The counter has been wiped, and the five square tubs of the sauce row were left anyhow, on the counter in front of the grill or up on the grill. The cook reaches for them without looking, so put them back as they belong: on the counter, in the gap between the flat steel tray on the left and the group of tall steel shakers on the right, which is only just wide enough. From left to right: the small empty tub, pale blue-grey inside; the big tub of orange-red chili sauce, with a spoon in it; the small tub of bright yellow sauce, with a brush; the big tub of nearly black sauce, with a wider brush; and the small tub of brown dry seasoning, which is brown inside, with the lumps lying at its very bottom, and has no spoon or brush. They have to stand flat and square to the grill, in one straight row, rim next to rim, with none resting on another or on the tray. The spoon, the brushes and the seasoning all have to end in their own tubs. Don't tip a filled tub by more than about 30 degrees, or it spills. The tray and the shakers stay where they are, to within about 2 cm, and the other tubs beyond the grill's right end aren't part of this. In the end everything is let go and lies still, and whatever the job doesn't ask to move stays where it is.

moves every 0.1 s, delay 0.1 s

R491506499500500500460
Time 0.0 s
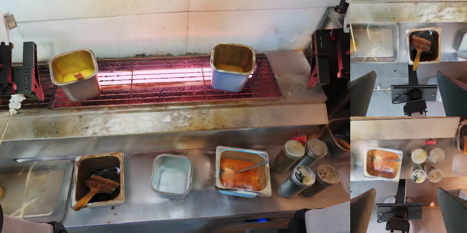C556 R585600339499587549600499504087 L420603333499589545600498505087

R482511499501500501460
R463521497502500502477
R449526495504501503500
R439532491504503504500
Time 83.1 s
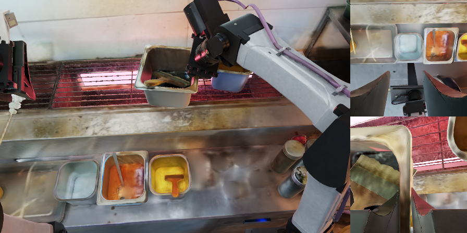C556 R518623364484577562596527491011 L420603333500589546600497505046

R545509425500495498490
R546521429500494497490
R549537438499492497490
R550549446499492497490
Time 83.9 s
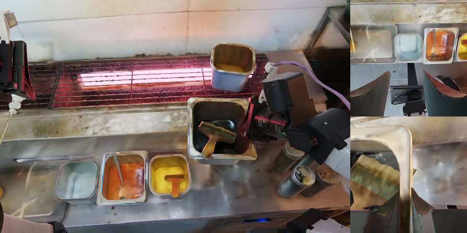C556 R549644333480573565597526501011 L420603333500589546600497505046

R524585478494491498490
R514584480494491499490
R503575483493493500490
R500570482491495500490
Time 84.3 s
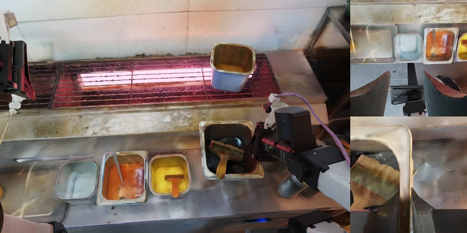C556 R555666332478572566597524506011 L420603333500589546600497505046

R498560482491496500490
R497551482491497500490
R497544482492498500490
R496540482492498500490
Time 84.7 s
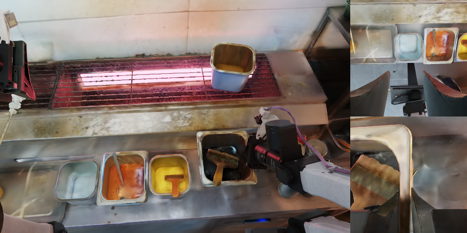C556 R554679334477572565597524508011 L420603333500589546600497505046

R497537480492499500490
R499535479491500500490
R501531478491500500490
R502528479492501499490
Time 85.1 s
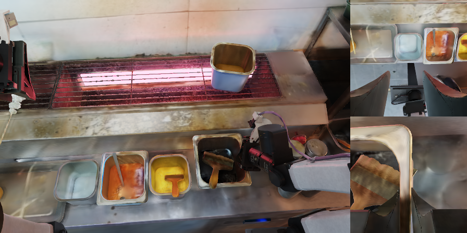C556 R552686334475573564596525509011 L420603333500589546600497505046

R503522478493501499490
R505519478493501499490
R506516478493501499490
R506516479493501499490
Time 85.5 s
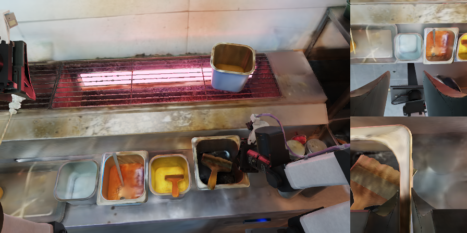C556 R552688334475573564596525509011 L420603333500589546600497505046

R506515479493501499490
R506515479493501499490
R505513483494500499490
R503508489496500499490
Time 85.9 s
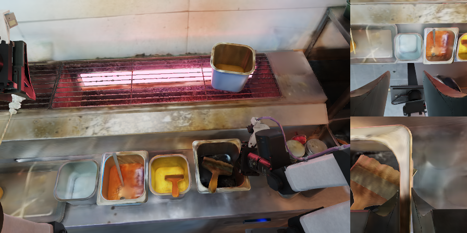C556 R553690330476575561597525507011 L420603333500589546600497505046

R501504494
R500501497
R500500499
hold
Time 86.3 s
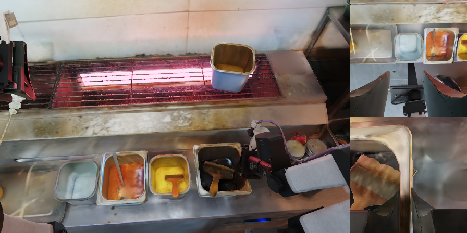C556 R553691329476577560597525507011 L420603333500589546600497505046

hold
hold
R498505499
R496509499500499501490
R496511498
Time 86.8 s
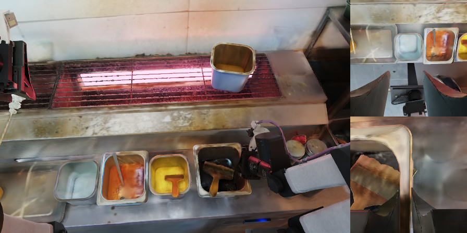C556 R553692329476576560597525507011 L420603333500589546600497505046

R497512497
R497510498
R497510499
R497510498
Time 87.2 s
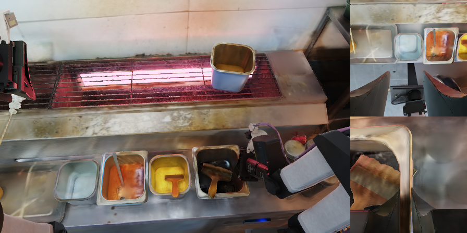C556 R552695329475576560596525507011 L420603333500589546600497505046

R498510498
R499508497
R499505498
R499503499
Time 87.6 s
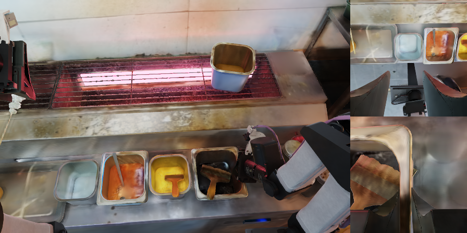C556 R551698329475576559596526507011 L420603333500589546600497505046

R500502499
R500502499
hold
R500502499
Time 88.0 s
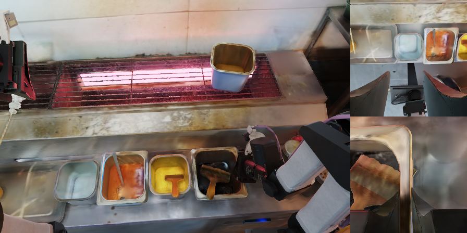C556 R551698329475576560596526507011 L420603333500589546600497505046

hold
R501501499
R501501499
hold
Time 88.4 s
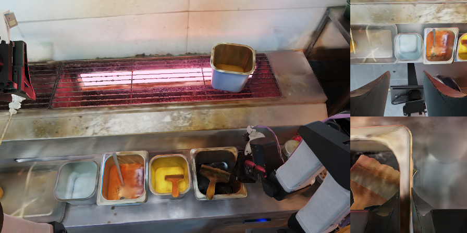C556 R551698329475576560596526507011 L420603333500589546600497505046

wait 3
R501501499499500499536
R501501499499500499536
R501501499500500500525
hold
hold
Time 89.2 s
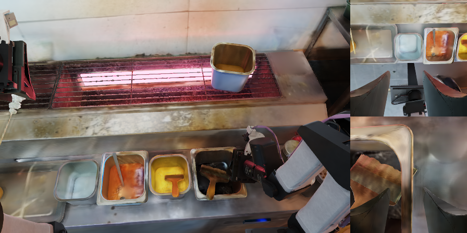C556 R551698329475576560596526508046 L420603333500589546600497505046

R502502498
R502502498
R502502499
R502501499
R502497500
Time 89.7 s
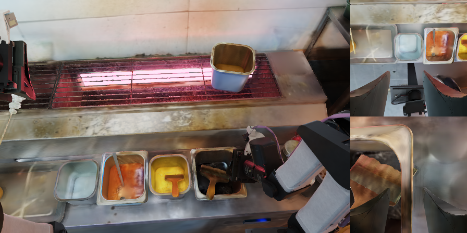C556 R551698329475576559596526507046 L420603333500589546600497505046

R502493500
R502487501
R502480505
R502476507504500501500
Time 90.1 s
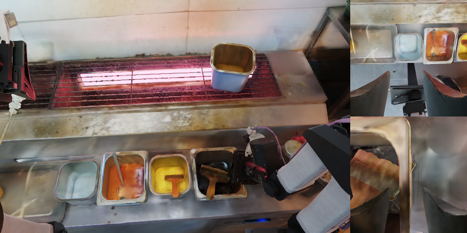C556 R552697327476578557597525506046 L420603333500589546600497505046

R502474508504500501500
R501468510504499501500
R501462513505499501500
R499451518507496500500
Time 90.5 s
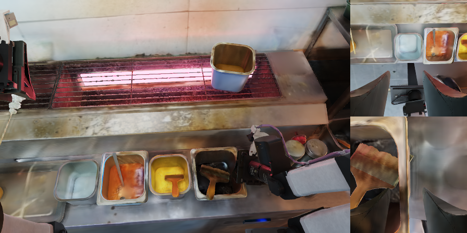C556 R554691324477581554597524505046 L420603333500589546600497505046

R498445519508493498500
R498433519508486494500
R498424518508481490500
R496412524509472486500
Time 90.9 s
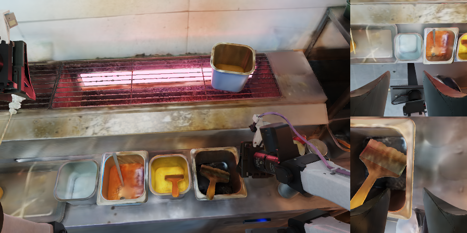C556 R555678324477583550597519512046 L420603333500589546600497505046

R494407528510465483500
R491411539510459481500
R488420545508455480500
R485434554507452480500
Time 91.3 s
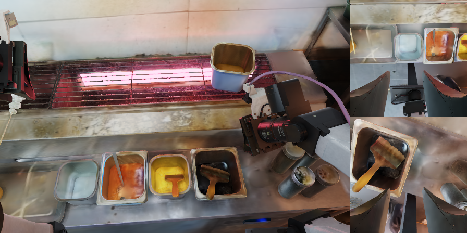C556 R554648333477587543588500547046 L420603333500589546600497505046

R483441561506450481500
R481448564507451483500
R480452565507452486500
R481457560507458489500
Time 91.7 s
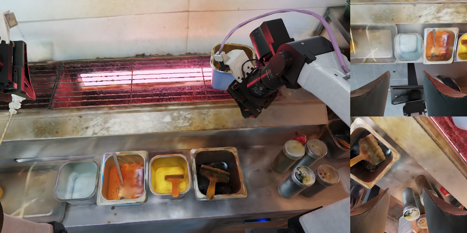C556 R550634350477592532562488578046 L420603333500589546600497505046

R482460557507463492500
R484468547506471495500
R486474541505477497500
R489483531504483499500
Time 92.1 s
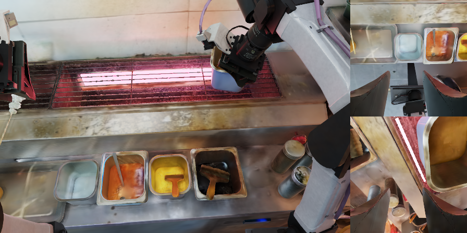C556 R545623368477594525529482594046 L420603333500589546600497505046

R491490525504487500500
R494494514503492501500
R496495507502495501500
R497494502502497502500
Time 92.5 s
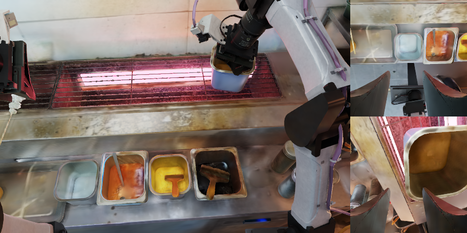C556 R543622374476594525520480596046 L420603333500589546600497505046

R497495501501497502500
R497495500501498502500
R497495500
R497496500
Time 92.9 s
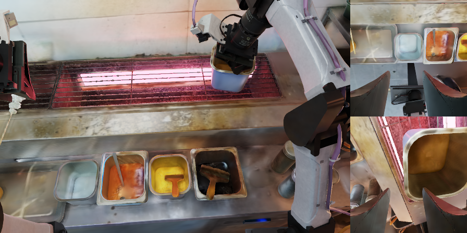C556 R543621375475594525518480596046 L420603333500589546600497505046

R498497500
R499498500
hold
hold
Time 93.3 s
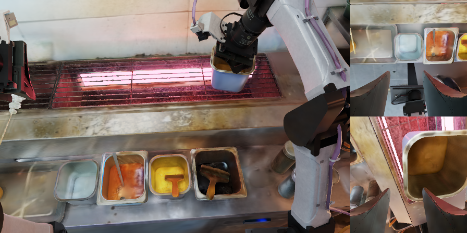C556 R542620375473593525518479596046 L420603333500589546600497505046

hold
R501509502500500500518
R503519503500501500518
R504530503499500500511
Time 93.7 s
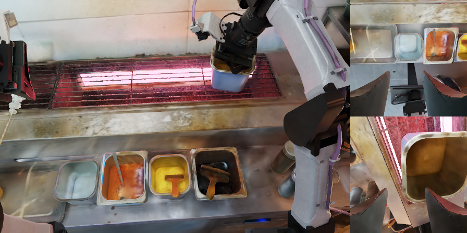C556 R541624377473593525518479596063 L420603333500589546600497505046

R506529499
R507519499
R507513498
R507508498
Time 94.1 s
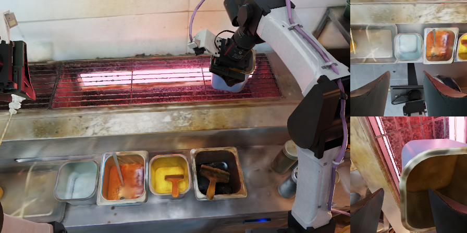C556 R541637378474594523517481597064 L420603333500589546600497505046

R506507498
R506500497
R506494496
R505490496
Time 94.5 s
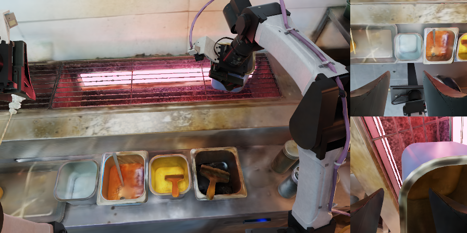C556 R542641379474594522517482597064 L420603333500589546600497505046

R505490496
R505490496
R504490497
R502494499
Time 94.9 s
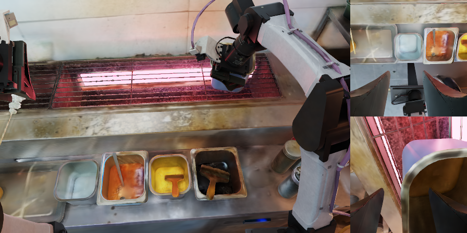C556 R543638378473593525518480596064 L420603333500589546600497505046

hold
R500503500
R500503500
R500502500
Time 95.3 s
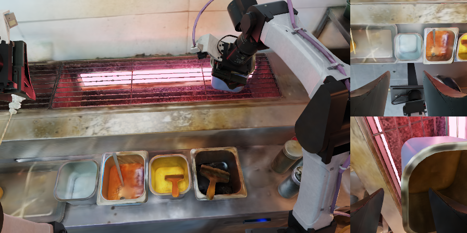C556 R543638378473593525518479596064 L420603333500589546600497505046

R500502500
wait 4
R500501500499501499460
R500502500499501499460
R500501501499500499460
R500501501499500499475
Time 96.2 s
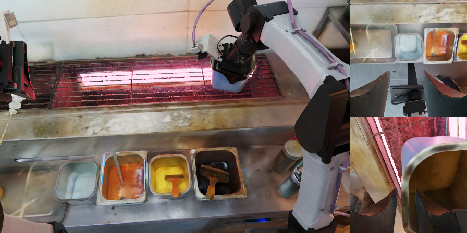C556 R543638378473593525518479596015 L420603333500589546600497505046

R500501501500500500485
R500501502500500500492
R500501501500500500492
R500501502500500500492
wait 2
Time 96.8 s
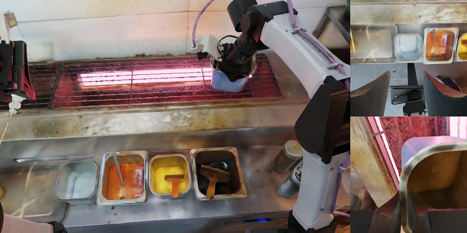C556 R543638378473593525518480596009 L420603333500589546600497505046

hold
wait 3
R500499501
R500497500
R500491500
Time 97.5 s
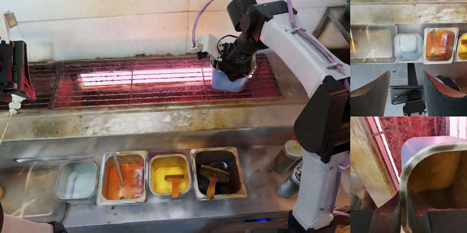C556 R543638378473593525518480596009 L420603333500589546600497505046

R500485500
R500479501
R500475501
R499477503504500501492
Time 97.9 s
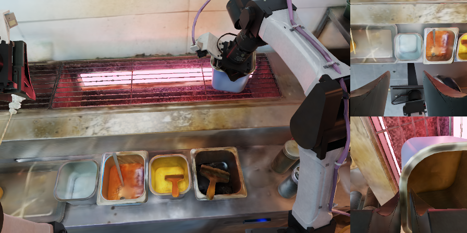C556 R543636377474594521517483597009 L420603333500589546600497505046

R499482503505500501492
R499487502504500501492
R500490501
R500490501503500500492
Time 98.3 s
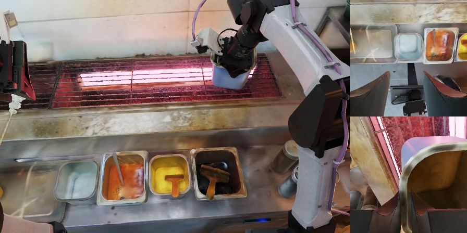C556 R543634378474594522518482597009 L420603333500589546600497505046

R500490501503500500492
R500490501503500501492
R500492500
R500493499
R500493500
R500493499
R500493500
R500493500
R500493500
R500494499
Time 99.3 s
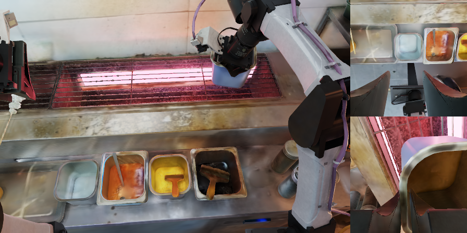C556 R543633378474594523518481597009 L420603333500589546600497505046

R500495499
R500496499
R500497499
hold
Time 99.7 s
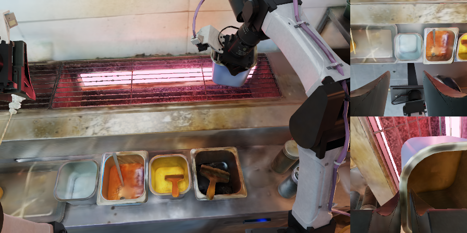C556 R543631378473593525518480596009 L420603333500589546600497505046

hold
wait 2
R501495496
R502488492
R505485481
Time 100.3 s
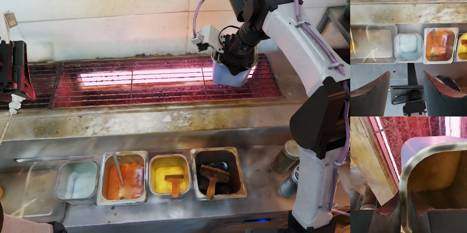C556 R543631377474594523518481597009 L420603333500589546600497505046

R507482473501499500492
R512488457500497499492
R514497448499496499492
R517507437497493498492
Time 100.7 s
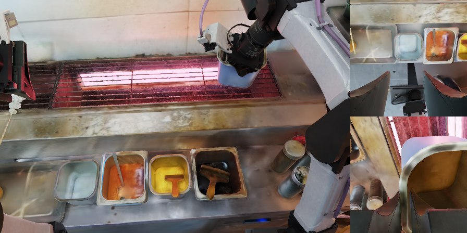C556 R547623365473592526517478596009 L420603333500589546600497505046

R519511432496491498492
R521514427496489498492
R521514427497488499492
R523523428497488499492
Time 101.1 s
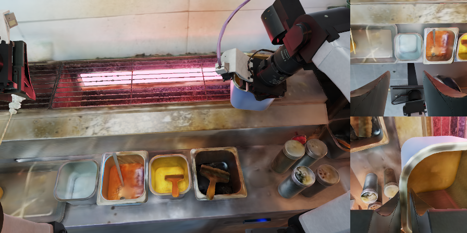C556 R555622340472593525509477597009 L420603333500589546600497505046

R524531430496487499492
R524545441494488499492
R522554452494488499492
R518560468494490499492
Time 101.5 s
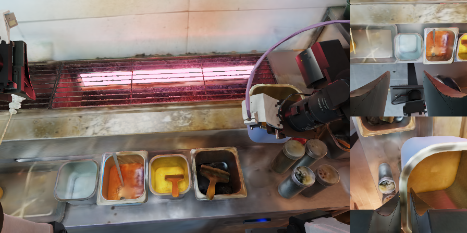C556 R565631319470593524501476597009 L420603333500589546600497505046

R514560478495490500492
R511555485495492500492
R508552486494493500492
R506547488494494501492
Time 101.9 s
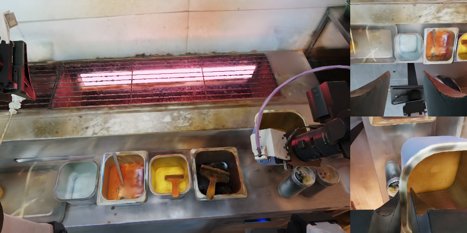C556 R571646314471593523496475597009 L420603333500589546600497505046

R504544488494495502492
R502541488494496502492
R500538489494496502492
R499534490494497502492
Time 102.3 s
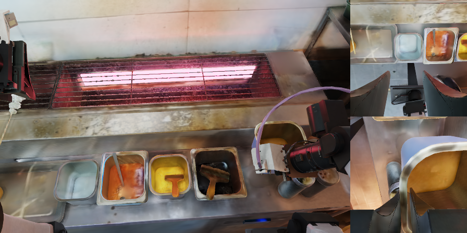C556 R573656312471593523494475597009 L420603333500589546600497505046

R498532491493497503492
R497525491493498503492
R495519491493498503492
R495516491493498503492
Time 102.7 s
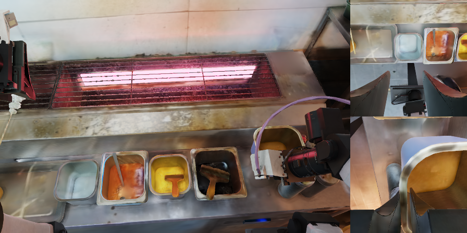C556 R574660312471593523494475596009 L420603333500589546600497505046

R495515491493498503492
R495515491493498503492
R495515491493499503492
R496512493495499502492
R497508495496499502492
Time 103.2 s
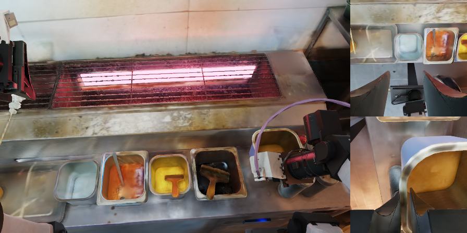C556 R573663310470593519493478597009 L420603333500589546600497505046

R498503498
hold
hold
hold
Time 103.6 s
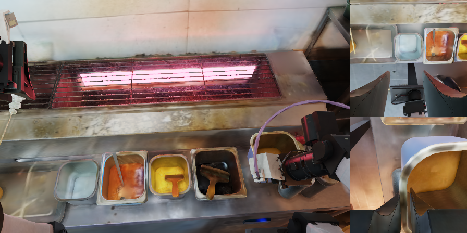C556 R573664310468593517492479598009 L420603333500589546600497505046

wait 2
R500504499
R500509498499501499492
R500517499
R500522500
R500526499
